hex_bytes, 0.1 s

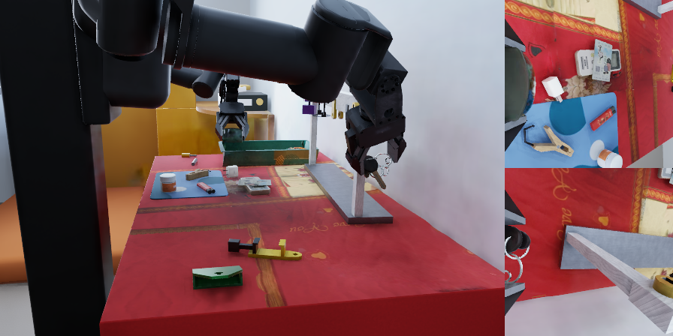R 223 171 741, 23 79 56, 94 -34 9, 58. L -63 225 1317, 5 69 -72, -99 -2 -10, 63. Camera 334, 0 24 97, 100 0 0

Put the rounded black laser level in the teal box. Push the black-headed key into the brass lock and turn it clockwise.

8097EE7FD7F481D7F9D657D67D57D7800800800CC1
